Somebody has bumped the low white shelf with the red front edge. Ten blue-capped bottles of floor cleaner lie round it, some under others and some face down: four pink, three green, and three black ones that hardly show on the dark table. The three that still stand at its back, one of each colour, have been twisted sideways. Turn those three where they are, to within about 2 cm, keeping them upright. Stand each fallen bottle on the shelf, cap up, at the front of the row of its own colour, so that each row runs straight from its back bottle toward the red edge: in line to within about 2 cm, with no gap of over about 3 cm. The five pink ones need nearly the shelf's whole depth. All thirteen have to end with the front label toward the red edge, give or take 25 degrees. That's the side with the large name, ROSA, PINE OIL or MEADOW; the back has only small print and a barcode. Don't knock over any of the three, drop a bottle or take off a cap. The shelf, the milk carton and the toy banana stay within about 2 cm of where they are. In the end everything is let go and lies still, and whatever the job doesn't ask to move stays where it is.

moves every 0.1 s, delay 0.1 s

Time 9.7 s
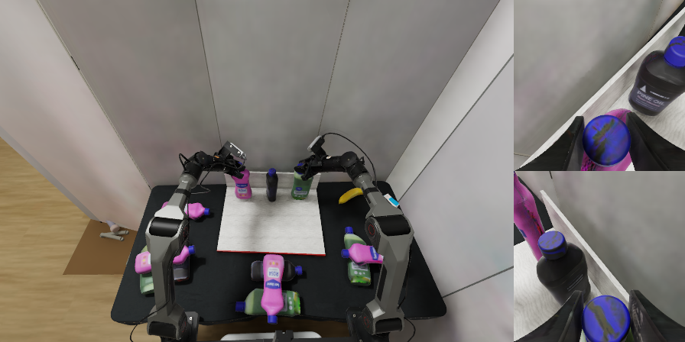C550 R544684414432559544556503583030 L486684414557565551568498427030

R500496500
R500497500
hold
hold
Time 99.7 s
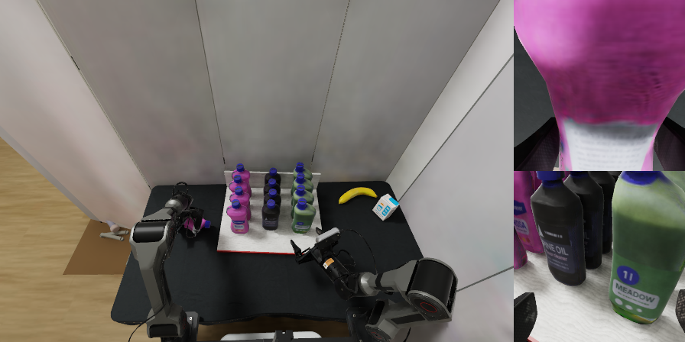C550 R543706347449534579583497555099 L417734375469592524491522403066

R473484476508465496500 L532473476528509486490
R474485476508466495500 L538470472529510483490
R475484475508466494500 L549464470527511477490
R476482477509466494500 L559459468525512472490
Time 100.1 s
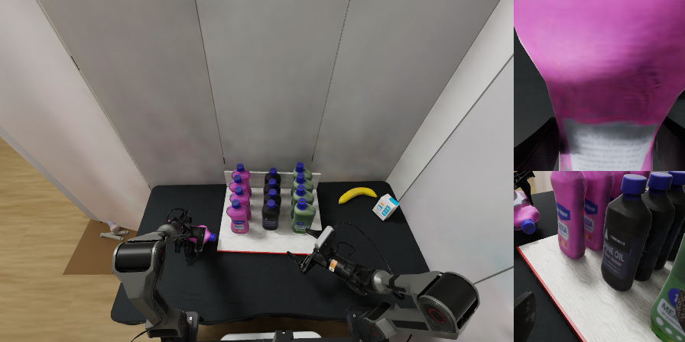C550 R536703339425533557557490582099 L428731359487587547488546412066

R479480479509467493500 L559456479521511471490
R486485485506477495500 L550460487514509474490
R488484486506477496500 L556458483509510471490
R490484487506478495500 L566454476505511467490
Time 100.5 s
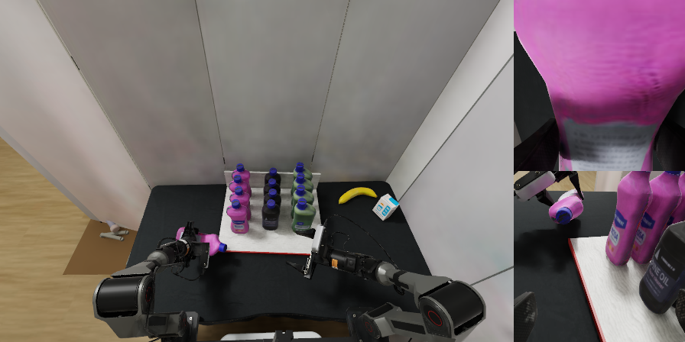C550 R532700334414537534529481594099 L444723349516579559493561421066

R490483487506476495500 L575451472502512463490
R493487489504479495500 L579451474498512461490
R495489492503483496500 L581452476494514461490
R497493495501490498500 L585464482489516465490
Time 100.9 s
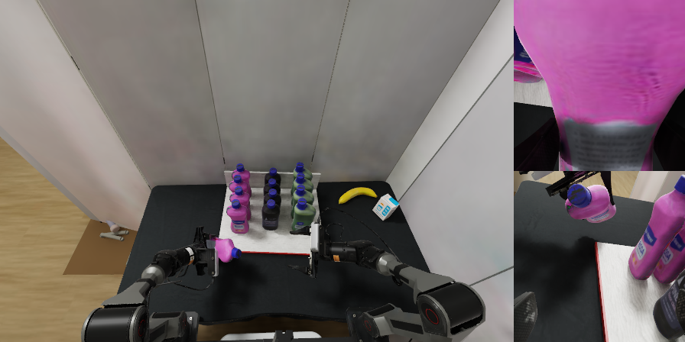C550 R530696330410541515505475597099 L468714339552568551506556418066

R498495497500495499500 L589474488485517468490
R498496499 L589484495484517473490
R498496500 L587488499485517475490
R498495501 L578486501489514477490
